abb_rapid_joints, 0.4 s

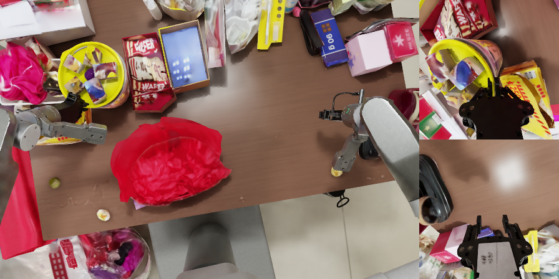R joints 111 76 -123 -94 -21 -52 59, 388 -424 137, 9 0 -100, 32 95 3, 42. L joints -108 44 125 -76 -23 -11 -52, 546 223 175, 24 -31 -92, -80 47 -37, 5. Camera 358 -74 1175, 4 -1 -100, -20 -98 0
T_ROB_R: MoveAbsJ [111.1,75.6,-122.8,-93.6,-21.5,-52.4,59.2], vmax, fine, tool0;
T_ROB_R: g_MoveTo 41.8;
T_ROB_L: MoveAbsJ [-108.2,43.9,125.4,-75.5,-23.2,-11.3,-52.2], vmax, fine, tool0;
T_ROB_L: g_MoveTo 5.0;

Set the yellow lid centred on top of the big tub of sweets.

T_ROB_R: g_MoveTo 41.9;
T_ROB_L: g_MoveTo 20.0;
